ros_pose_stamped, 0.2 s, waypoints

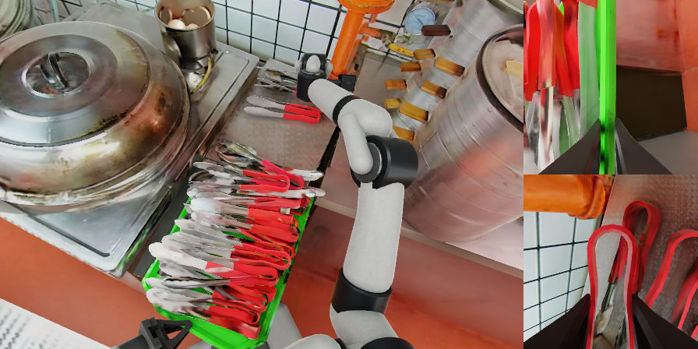R 665 -452 94, 53 -49 -69, -63 33 -71, 33. L 224 101 -9, 8 -89 -44, -30 40 -87, 10. Base. Camera 125 27 764, 42 -27 -87, -44 -90 7
right_pose: {position: {x: 0.6646, y: -0.4519, z: 0.0941}, orientation: {x: -0.445, y: 0.806, z: -0.372, w: 0.121}}
right_gripper: {position: 0.0327}
left_pose: {position: {x: 0.2240, y: 0.1010, z: -0.0088}, orientation: {x: 0.153, y: -0.835, z: 0.527, w: 0.047}}
left_gripper: {position: 0.0101}
base: {forward: 0.0000, left: 0.0000, turn_left: 0.000}

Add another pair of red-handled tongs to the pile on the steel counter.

right_pose: {position: {x: 0.6640, y: -0.4567, z: 0.0697}, orientation: {x: -0.444, y: 0.809, z: -0.367, w: 0.116}}
right_gripper: {position: 0.0000}
left_pose: {position: {x: 0.2239, y: 0.1010, z: -0.0088}, orientation: {x: 0.152, y: -0.835, z: 0.526, w: 0.047}}
left_gripper: {position: 0.0000}
base: {forward: 0.0000, left: 0.0000, turn_left: 0.001}
